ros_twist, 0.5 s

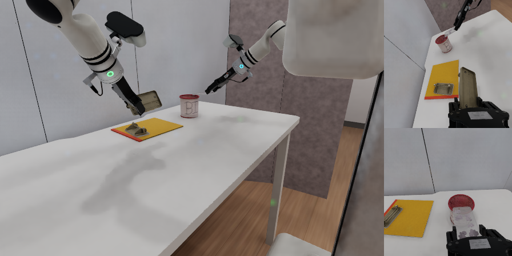R 418 -193 132, 75 5 -66, 6 -100 -1, 54. L 406 226 144, 34 -64 -69, -91 -4 -41, 47. Camera -87 619 287, 57 -76 -32, -80 -60 0

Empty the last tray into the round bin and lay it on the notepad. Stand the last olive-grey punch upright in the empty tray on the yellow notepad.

right_twist: {linear: {x: 0.028, y: -0.006, z: 0.002}, angular: {x: 0.00, y: 0.02, z: 0.02}}
right_gripper: {position: 0.013}
left_twist: {linear: {x: -0.070, y: -0.109, z: 0.069}, angular: {x: -0.08, y: -0.98, z: -1.07}}
left_gripper: {position: 0.003}
